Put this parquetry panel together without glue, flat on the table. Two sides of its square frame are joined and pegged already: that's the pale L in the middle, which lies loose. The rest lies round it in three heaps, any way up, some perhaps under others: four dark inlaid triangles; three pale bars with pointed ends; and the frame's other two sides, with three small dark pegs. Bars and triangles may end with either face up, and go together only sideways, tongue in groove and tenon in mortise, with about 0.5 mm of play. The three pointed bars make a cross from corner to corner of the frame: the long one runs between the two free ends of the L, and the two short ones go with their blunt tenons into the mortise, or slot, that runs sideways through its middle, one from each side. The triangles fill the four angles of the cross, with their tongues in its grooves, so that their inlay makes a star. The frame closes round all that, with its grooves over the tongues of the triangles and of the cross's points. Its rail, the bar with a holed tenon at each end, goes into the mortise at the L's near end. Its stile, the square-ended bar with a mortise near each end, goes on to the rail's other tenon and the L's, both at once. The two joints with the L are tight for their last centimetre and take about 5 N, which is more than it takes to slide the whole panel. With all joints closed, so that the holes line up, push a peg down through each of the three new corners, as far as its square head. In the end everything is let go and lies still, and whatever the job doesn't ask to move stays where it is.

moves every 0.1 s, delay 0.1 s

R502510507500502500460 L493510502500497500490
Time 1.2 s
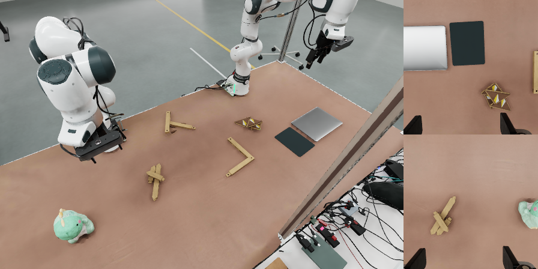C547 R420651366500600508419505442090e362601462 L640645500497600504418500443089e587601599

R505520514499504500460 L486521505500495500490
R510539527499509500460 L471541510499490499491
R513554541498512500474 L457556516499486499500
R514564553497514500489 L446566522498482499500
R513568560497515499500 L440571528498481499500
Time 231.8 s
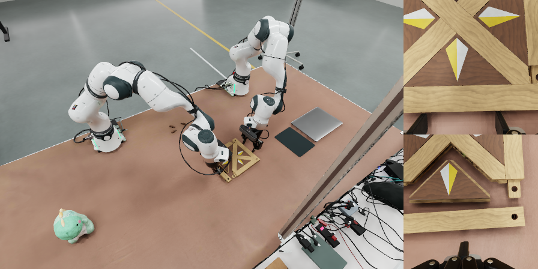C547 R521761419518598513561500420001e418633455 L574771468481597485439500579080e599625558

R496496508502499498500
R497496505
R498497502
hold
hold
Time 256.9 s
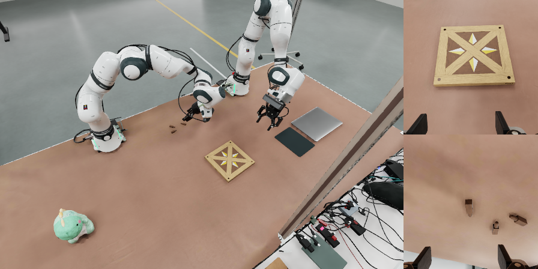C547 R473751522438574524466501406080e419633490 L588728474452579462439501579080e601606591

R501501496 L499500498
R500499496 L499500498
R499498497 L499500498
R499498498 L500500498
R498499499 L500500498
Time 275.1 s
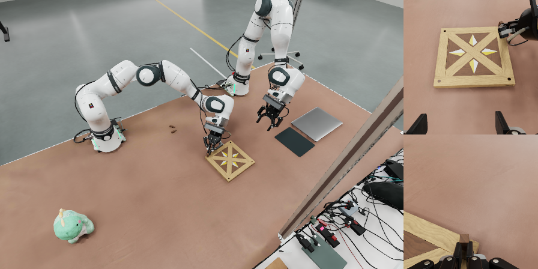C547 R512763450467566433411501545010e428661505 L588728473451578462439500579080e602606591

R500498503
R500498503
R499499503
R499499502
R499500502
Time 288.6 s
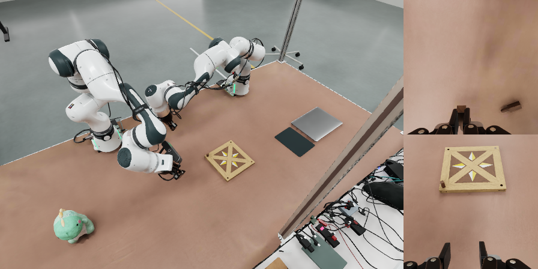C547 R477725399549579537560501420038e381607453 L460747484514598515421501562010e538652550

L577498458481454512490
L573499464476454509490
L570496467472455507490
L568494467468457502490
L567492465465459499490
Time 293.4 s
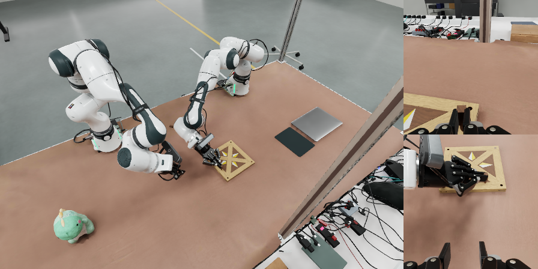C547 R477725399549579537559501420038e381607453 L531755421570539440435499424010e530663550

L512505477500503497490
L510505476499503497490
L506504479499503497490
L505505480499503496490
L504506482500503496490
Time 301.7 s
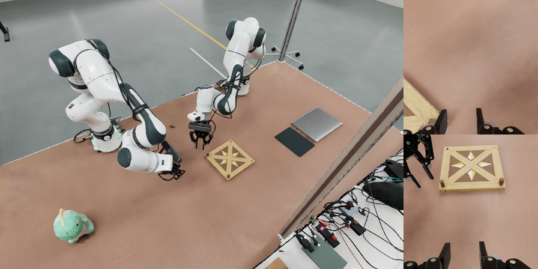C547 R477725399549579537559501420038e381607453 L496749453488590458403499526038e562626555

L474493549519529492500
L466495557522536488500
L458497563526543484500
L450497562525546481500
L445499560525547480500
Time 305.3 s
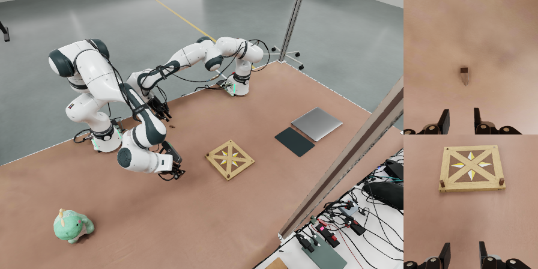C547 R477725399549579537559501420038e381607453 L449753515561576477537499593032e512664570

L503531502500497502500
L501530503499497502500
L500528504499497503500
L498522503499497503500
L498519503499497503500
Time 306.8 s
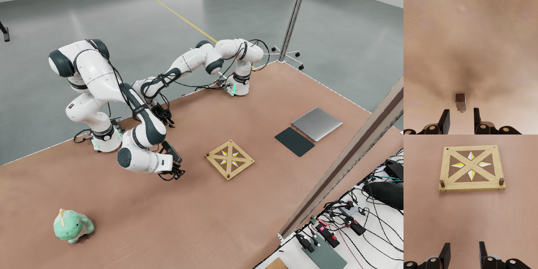C547 R477725399549579537559501420038e381607453 L451765515562576478535498594031e512669569

L495509501499498503500
L496508502
L497506501
L498504501
L498501501
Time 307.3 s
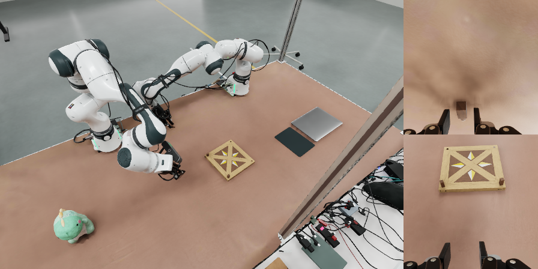C547 R477725399549579537559501420038e381607453 L450768515560577478534500594031e512670568

hold
hold
hold
hold
hold
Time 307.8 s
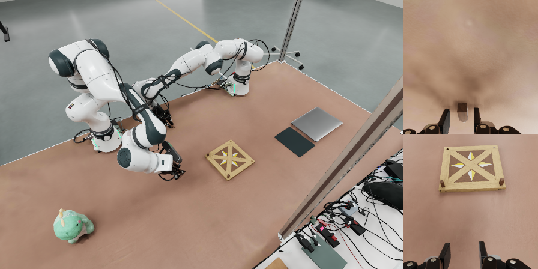C547 R477725399549579537559501420038e381607453 L450768515560577478534500594031e512670568

hold
hold
hold
L501500500500500499468
L501500500500500499468
L501500500500500499469
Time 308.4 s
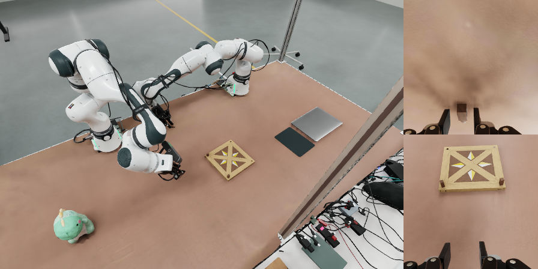C547 R477725399549579537559501420038e381607453 L450768515560577478534500594014e511670568

L501499500500500499486
L501499500500500499490
L501499500500500499490
L500487500500500500490
L499474500
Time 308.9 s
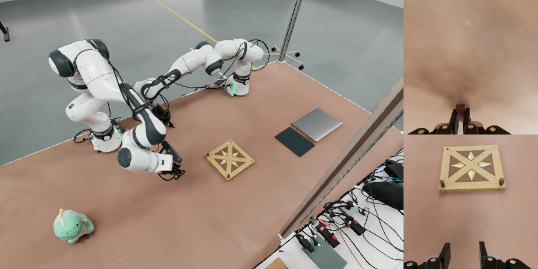C547 R477725399549579537559501420038e381607453 L450768515561577479533500594010e512669569

L503455500
L508439500
L530438503501502501490
L553444506502502502490
L581464510503502503490
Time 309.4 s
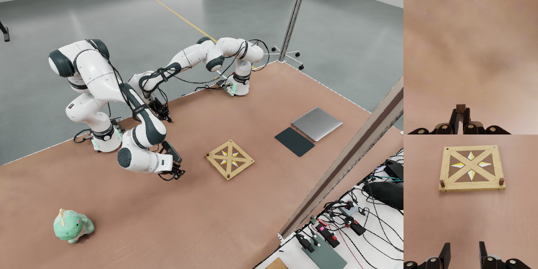C547 R477725399549579537559501420038e381607453 L451751514559577477534502594010e517658567

L601481514504501505490
L615494517504500507490
L621499520504500508490
L622500519505500511490
L621498517506499514490
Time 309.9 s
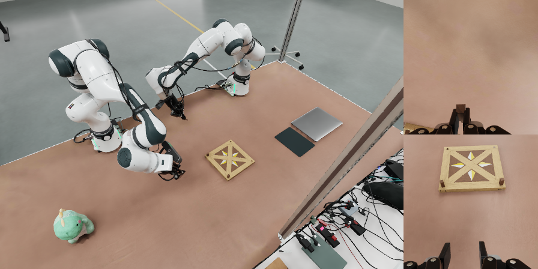C547 R477725399549579537559501420038e381607453 L480747513550584479537501593010e542629564

L618496510508499518490
L616495504509499522490
L612494495510499527490
L605495491511499529490
L581495494506498522490
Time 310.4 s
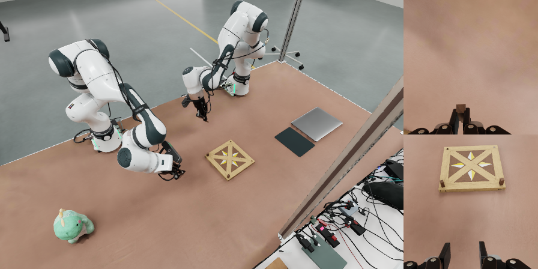C547 R477725399549579537559501420038e381607453 L515747508520598493539498592010e567610576

L567496492506497521490
L546498496505497518490
L544498489507498522490
L541498488505497520490
L551499477508497527490
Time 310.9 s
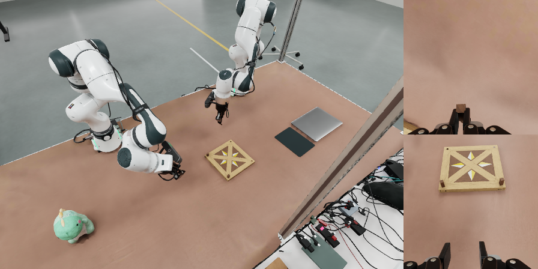C547 R477725399549579537559501420038e381607453 L533746502493600505541499591010e578606582

L541499479507496522490
L547500468511497531490
L547501458516497540490
L551501446519497548490
L548514444518495547490
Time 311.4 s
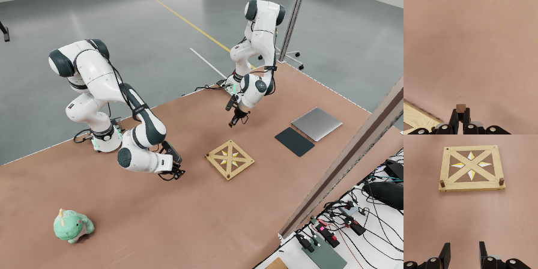C547 R477725399549579537559501420038e381607453 L551743493459589521543499590010e593614574

L539528446516494543490
L518537462511494530490
L501536476507495519490
L493521488503497509490
L495505496501498502490
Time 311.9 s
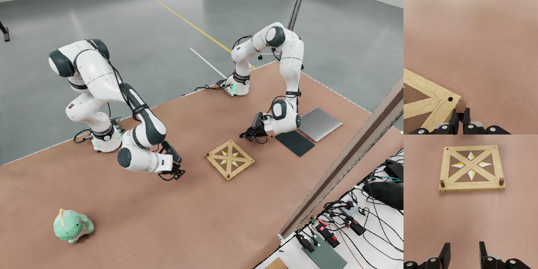C547 R477725399549579537559501420038e381607453 L561756479428563530540501592010e616637556

L501494499
L505490501
L507492504
L507495506
L506497507
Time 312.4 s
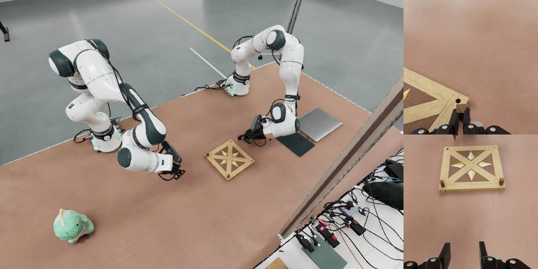C547 R477725399549579537559501420038e381607453 L560754477429564530540502591010e617640554

L504499507
L501499506
L499499503
hold
L499500498
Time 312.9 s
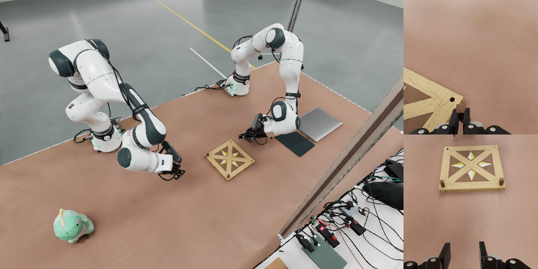C547 R477725399549579537559501420038e381607453 L561754480429564530539500592010e616637555

L499501497
L500501497
L500501498
hold
hold
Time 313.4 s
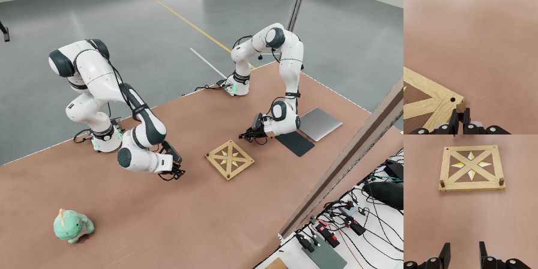C547 R477725399549579537559501420038e381607453 L561754479429564529538501592010e616637556

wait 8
L490503499
L481506499
L473508499
L472509499
L474510498
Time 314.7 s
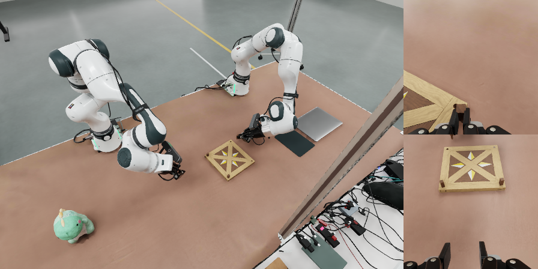C547 R477725399549579537559501420038e381607453 L555755479428564529538501592010e615638555

L482508498
L487509497
L491509497
L492510498
L493509498
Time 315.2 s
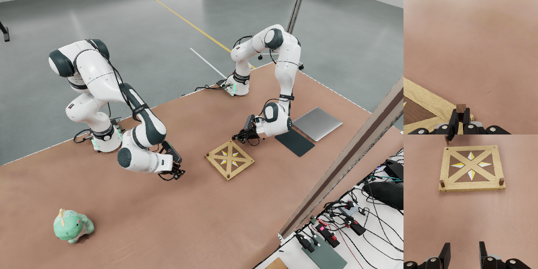C547 R477725399549579537559501420038e381607453 L550757479429564529538501592010e614639553

L494507498
L496505498
L497504498
L498504498
L498504498
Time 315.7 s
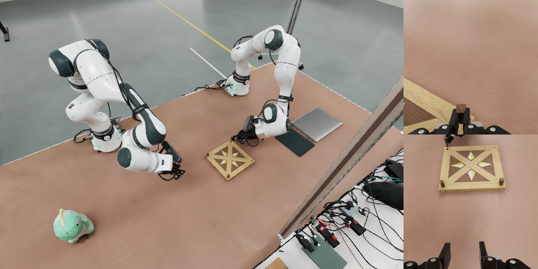C547 R477725399549579537559501420038e381607453 L549758480428564529538501592010e614640553

L499504498
L500505498
L502504497
L502504497
L502503497
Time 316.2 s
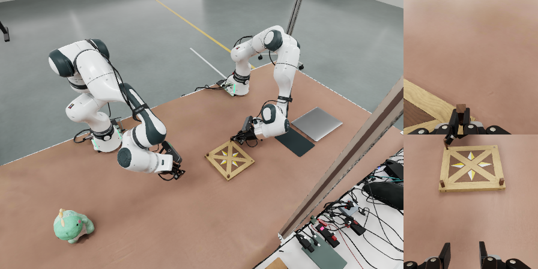C547 R477725399549579537559501420038e381607453 L548760480429564529538501592010e614640552

L502504498
L502505498
L502505498
L502504498
L502503499
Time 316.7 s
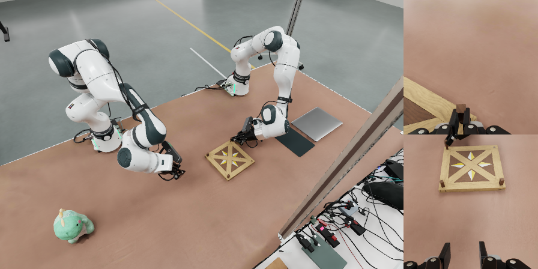C547 R477725399549579537559501420038e381607453 L548761479428564529538501593010e614641552

L502502499
L502501499
L502501499
L502501499
hold
hold
L502500500
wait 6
L501504501
L500507500
L500509500
L500512500
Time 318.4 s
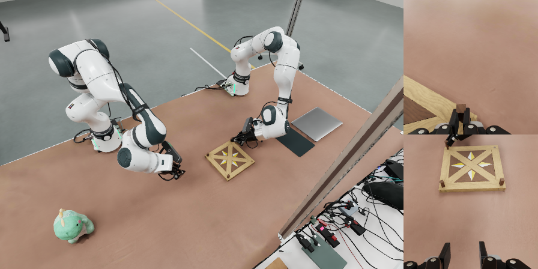C547 R477725399549579537559501420038e381607453 L549762479429564529538501592010e614642551

L499513500
L499513499
L499510499
L499507499
L499507499
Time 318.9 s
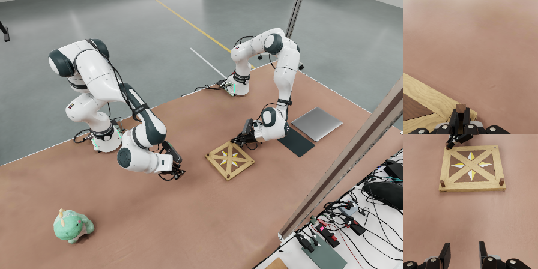C547 R477725399549579537559501420038e381607453 L549764479428563530539500592010e614644550

L499507499
L499507499
L499507499
L499507499
L499507499
L499507499499500499528
L499507499499500499528
L499507499499500499528
L498506500500500500517
L503497499
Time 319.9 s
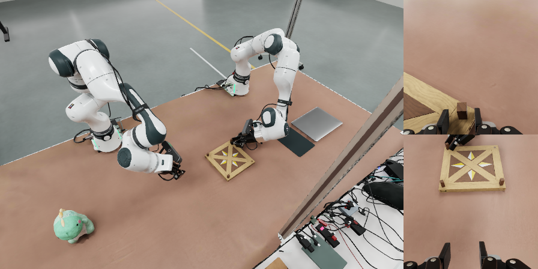C547 R477725399549579537559501420038e381607453 L549764478429563530539501592038e614644550

L507489497
L513478496500500499500
L516467496500500499500
L522447496498500492500
L526429497495500486500
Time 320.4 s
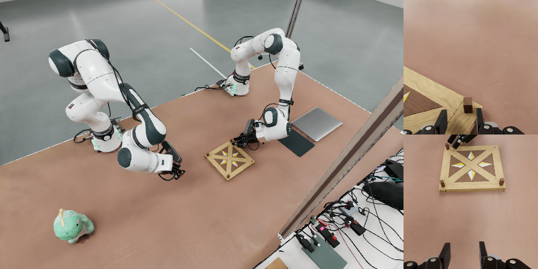C547 R477725399549579537559501420038e381607453 L552760475429565528539503592038e613641552

L526420500495500482500
L524419505495500480500
L519437512497499483500
L514455516499499486500
L509477518501498491500
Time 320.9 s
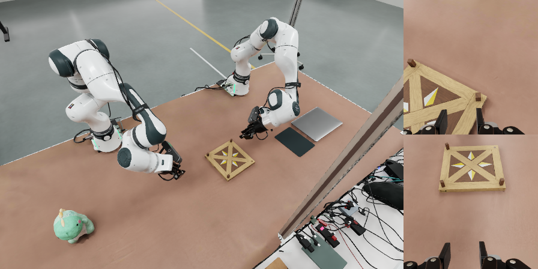C547 R477725399549579537559501420038e381607453 L560734469443580521540504591038e607626560

L505492517502498495500
L502499516503498498500
L502500514503498499500
L503499512502498499500
L503498510502498499500
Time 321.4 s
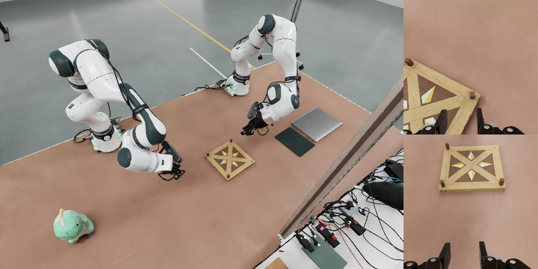C547 R477725399549579537559501420038e381607453 L561733471446581522541503591038e604622563

L502497509
L501496507
L500496505
L500496503
L500498501
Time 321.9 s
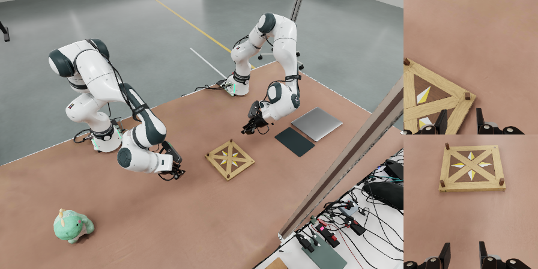C547 R477725399549579537559501420038e381607453 L561732473446581522539501592038e605621565

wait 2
L500502498
L500502498
L500502498
L500502498
L500502498
L500502498
L499501498
L499501498
L499501498
L499501498
L499501498
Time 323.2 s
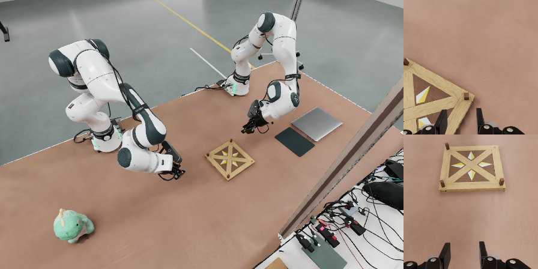C547 R477725399549579537559501420038e381607453 L561732474446582522539501592038e604620565

hold
hold
L500499498
L500498498
hold
hold
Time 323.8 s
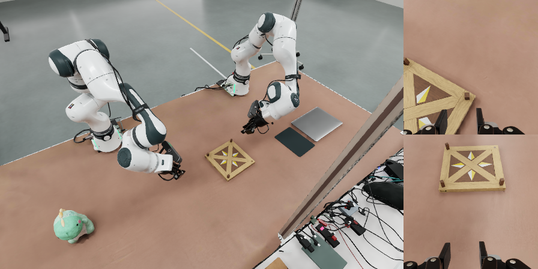C547 R477725399549579537559501420038e381607453 L562732473446581522539501592038e604621565

hold
hold
hold
hold
hold
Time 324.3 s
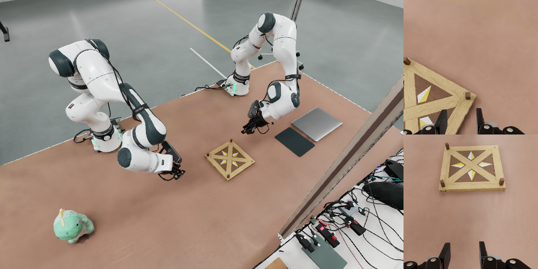C547 R477725399549579537559501420038e381607453 L561732473446581522539501592038e605621565

hold
hold
hold
hold
hold
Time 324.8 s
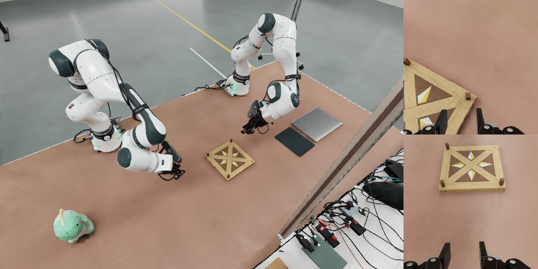C547 R477725399549579537559501420038e381607453 L561732473446581522539501592038e604621565

done
